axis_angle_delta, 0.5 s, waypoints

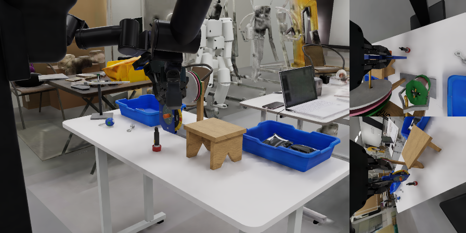R 353 -164 244, 50 58 -64, -76 65 0, 39. L 427 -30 189, -2 -43 -90, 100 -5 0, 12. Camera -436 -1059 540, 64 71 -30, 75 -67 -1

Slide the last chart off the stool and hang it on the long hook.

right position: -0.3 0.0 -0.1; rotation: -0.03 0.68 -0.73 0.5; gripper: 4.0
left position: 0.5 0.4 -0.1; rotation: 0.92 -0.31 0.24 0.7; gripper: 0.0
